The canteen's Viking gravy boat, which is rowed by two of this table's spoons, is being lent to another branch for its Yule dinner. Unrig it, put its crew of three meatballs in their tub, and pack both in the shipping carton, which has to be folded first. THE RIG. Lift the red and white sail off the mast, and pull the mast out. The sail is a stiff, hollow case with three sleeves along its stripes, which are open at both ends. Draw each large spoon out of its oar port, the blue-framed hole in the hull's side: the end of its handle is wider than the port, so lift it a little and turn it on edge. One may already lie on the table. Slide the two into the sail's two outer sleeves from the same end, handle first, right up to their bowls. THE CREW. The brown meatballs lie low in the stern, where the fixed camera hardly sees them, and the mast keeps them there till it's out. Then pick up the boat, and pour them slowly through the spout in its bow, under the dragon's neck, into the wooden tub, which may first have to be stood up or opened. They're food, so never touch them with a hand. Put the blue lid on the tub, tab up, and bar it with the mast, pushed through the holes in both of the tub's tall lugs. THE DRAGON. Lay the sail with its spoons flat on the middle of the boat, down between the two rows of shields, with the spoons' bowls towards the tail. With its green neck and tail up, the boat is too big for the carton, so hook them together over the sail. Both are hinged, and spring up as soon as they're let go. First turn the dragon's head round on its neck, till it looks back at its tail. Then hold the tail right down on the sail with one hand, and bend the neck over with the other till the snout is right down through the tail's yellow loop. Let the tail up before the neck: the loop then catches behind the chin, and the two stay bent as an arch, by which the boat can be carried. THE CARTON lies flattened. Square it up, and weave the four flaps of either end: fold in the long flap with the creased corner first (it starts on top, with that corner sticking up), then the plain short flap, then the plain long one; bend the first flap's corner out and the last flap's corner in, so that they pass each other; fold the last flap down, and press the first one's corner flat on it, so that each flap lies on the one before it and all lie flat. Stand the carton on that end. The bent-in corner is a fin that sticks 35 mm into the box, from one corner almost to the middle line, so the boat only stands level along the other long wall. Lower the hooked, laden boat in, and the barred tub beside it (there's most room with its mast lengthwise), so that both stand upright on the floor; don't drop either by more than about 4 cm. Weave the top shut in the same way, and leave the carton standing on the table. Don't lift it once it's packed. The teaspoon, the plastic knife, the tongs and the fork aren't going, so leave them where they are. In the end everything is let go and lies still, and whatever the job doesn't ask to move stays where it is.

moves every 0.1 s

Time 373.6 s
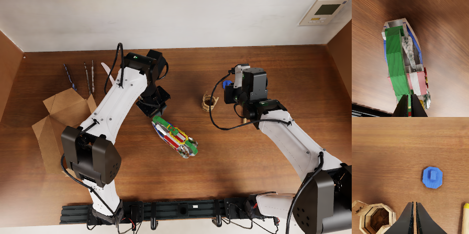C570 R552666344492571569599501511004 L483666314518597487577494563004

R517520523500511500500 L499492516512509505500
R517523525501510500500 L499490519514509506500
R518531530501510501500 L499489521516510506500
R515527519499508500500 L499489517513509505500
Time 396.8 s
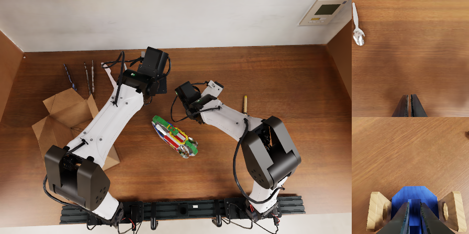C570 R536685338541571557581501441012 L476656343497583556600501504004

R500502498
R500502499
R500502499
R500502499
R500502499
R500502499500500500514
R500502499500500500508
R501501499
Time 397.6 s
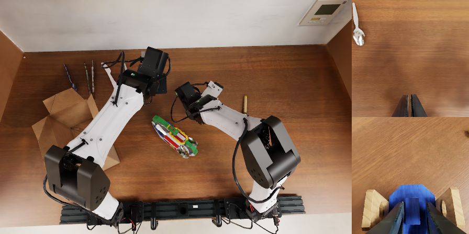C570 R536686338541572556581500441021 L476656343497583556600501504004

hold
hold
hold
hold
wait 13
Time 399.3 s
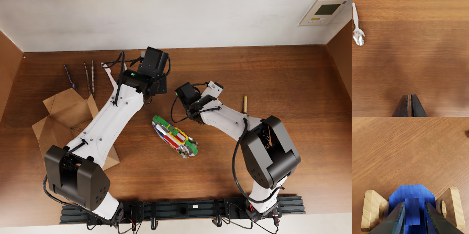C570 R536686338541571557581500441020 L476656343497583556600501504004

R499493500501500501500
R499488501502500502500
R498483502504500502500
R497477503505500503500
R496474501505500503500
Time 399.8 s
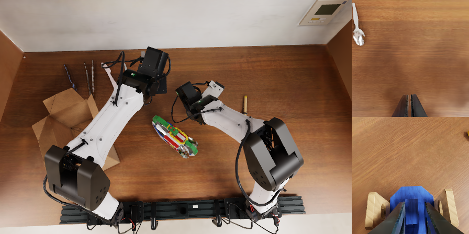C570 R536684338540571558581502441020 L476656343497583556600501504004

R495473499505500503500
R491475494505500503500
R486477489504500502500
R487482491504500502500
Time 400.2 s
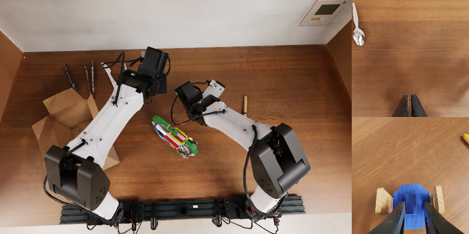C570 R534679335539571559581504442020 L476656343497583556600501504004

R487482492504501502500
R490482493505502502500
R488480493505502502500
R489480498506502502500
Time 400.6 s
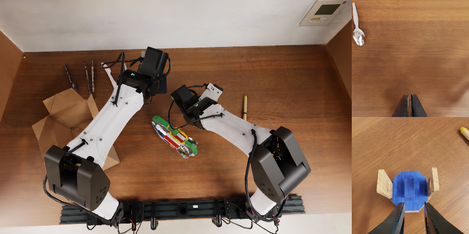C570 R532678331539572557581503442020 L476656343497583556600501504004

R491480500506502502500
R490478501507502502500
R489477500507501502500
R487475501507501503500
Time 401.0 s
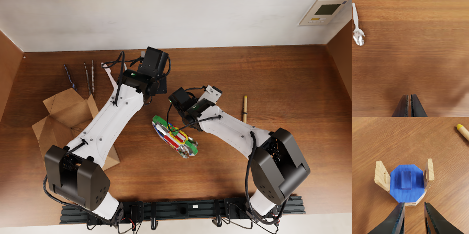C570 R531678328540572557581502442020 L476656343497583556600501504004

R488475501507501503500
R489476503507501503500
R490477506508501503500
R491478507508501503500
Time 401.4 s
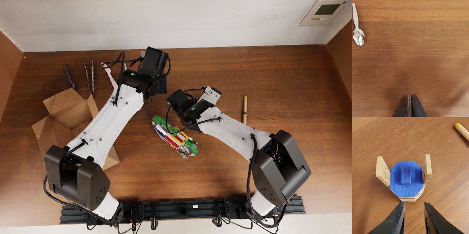C570 R530677327539572557581502441020 L476656343497583556600501504004

R491479507507501503500
R492479507507501502500
R492479507507501502500
R492480507507501502500
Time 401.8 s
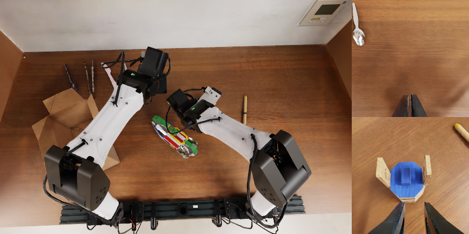C570 R530677327540572557581502441020 L476656343497583556600501504004

R491480507506501503500
R491480507506501503500
R491480508506500503500
R491481508506500503500
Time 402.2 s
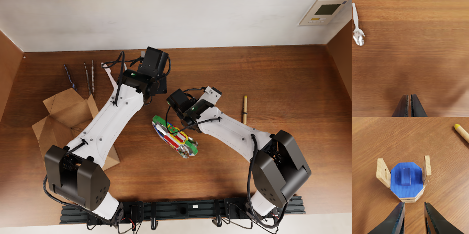C570 R530677327540572557581502441020 L476656343497583556600501504004

R492481507506500502500
R492481507506500502500
R492481507506500502500
R492481507506500502500
R492481507506500502500
R492481507506500502500
R493483506505500502500
R496489503504501501500
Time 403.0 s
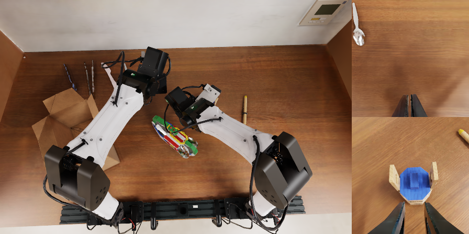C570 R528673329538570560581506441020 L476656343497583556600501504004

R499495501
hold
hold
hold
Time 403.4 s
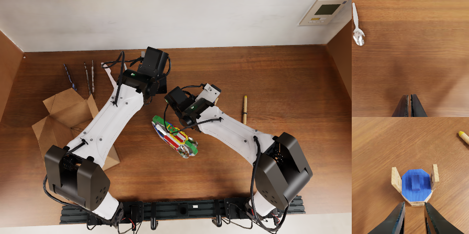C570 R528672329539569561580507441020 L476656343497583556600501504004

R513501496502494499521
R527503492503488497521
R536506487500486493511
R543511485497483489500
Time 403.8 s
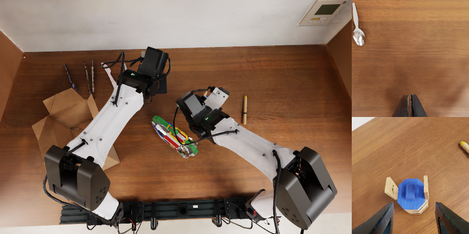C570 R534669328532563571585515449040 L476656343497583556600501504004

R543517485497481488500
R538519484495481488500
R537520484494479487500
R536521484495478488500
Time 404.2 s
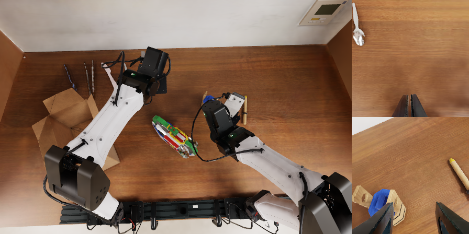C570 R548670324525557578592512462041 L476656343497583556600501504004

R534522484495478489500
R531525485494479490500
R530529488494480492500
R531533488494481493500
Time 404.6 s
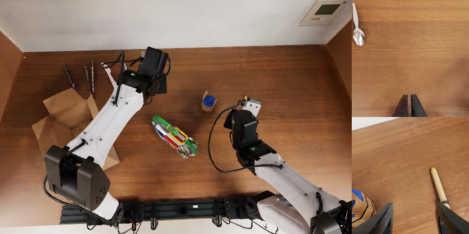C570 R562672321520553582596506473041 L476656343497583556600501504004

R518529489494484494500
R514531491494486496500
R518532494495489498500
R527539493494491499500
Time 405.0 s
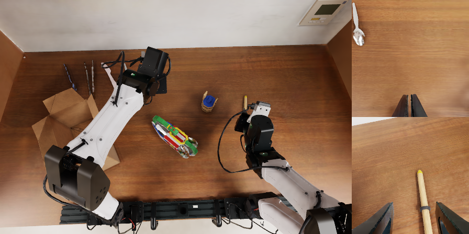C570 R572676321518551584598503478041 L476656343497583556600501504004

R517539491492491499500
R502531490492490500500 L512497497502507499500
R493520492494491500500 L524495494504514499500
R494517493495493501500 L534495488504521499500
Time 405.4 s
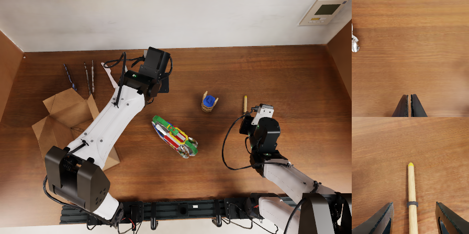C570 R576681321515554583598501482041 L480655344502580560600499498004

R496516493495495501500 L537496482503524500500
R497516493496496501500 L536497482503525500500
R497516493496496501500 L536498482503526500500
R497516493496497501500 L537499482503526500500
